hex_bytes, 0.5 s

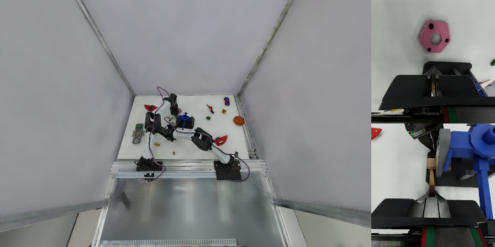R -122 941 476, 11 52 85, 99 -2 -12, 15. L -101 943 618, 23 95 23, 96 -25 9, 0. Camera 970, -2 87 49, 100 2 0

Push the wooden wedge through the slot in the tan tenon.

7F07F97FC8097FA801FFF8797F55228128547F5FFF
